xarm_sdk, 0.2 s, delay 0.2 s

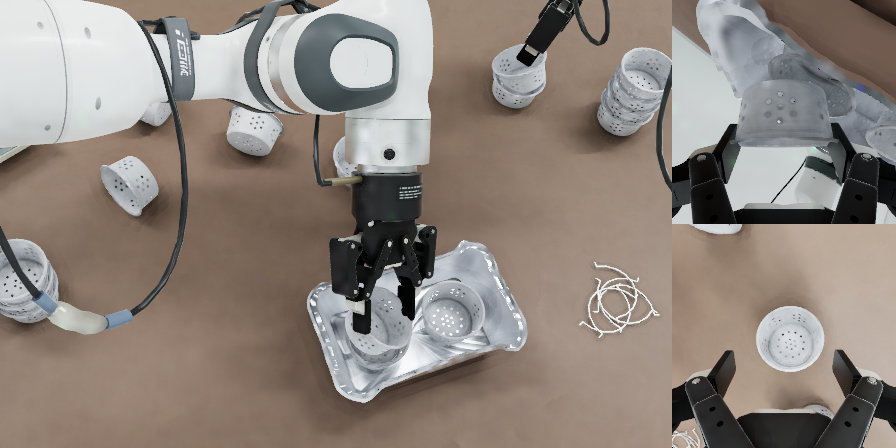R 711 -287 100, -6 22 -97, 87 -46 -16, 88. L 318 -95 81, -78 -7 -62, 45 -75 -49, 68. Camera 2 -2 867, 48 -4 -88, 4 -100 7
right.set_servo_cartesian([711.4, -286.7, 100.2, -170.4, -9.5, 60.4])
right.set_gripper_position(850)
left.set_servo_cartesian([318.4, -95.1, 81.3, -141.6, 37.9, 57.2])
left.set_gripper_position(661)

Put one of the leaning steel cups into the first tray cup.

right.set_servo_cartesian([723.3, -278.8, 76.6, -167.3, -12.4, 58.7])
left.set_servo_cartesian([320.4, -108.8, 68.5, -141.7, 37.9, 57.2])
left.set_gripper_position(267)
